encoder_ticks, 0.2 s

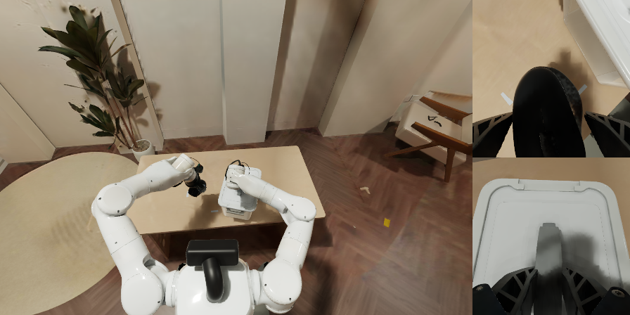R joints -8 -60 6 -88 141 19 -83, 555 -105 200, 47 -15 -87, -22 -97 4, 24. L joints -32 -59 45 -86 -118 51 -2, 512 132 219, 21 -16 -96, -64 -77 -1, 70. Camera -129 -52 1206, 65 -2 -76, -1 -100 2
1953,1360,2114,1050,3652,2259,1101,24,1682,1375,2564,1066,709,2631,2023,70

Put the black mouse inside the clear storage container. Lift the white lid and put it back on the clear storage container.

1953,1360,2114,1050,3652,2259,1101,8,1681,1374,2566,1066,708,2630,2022,50
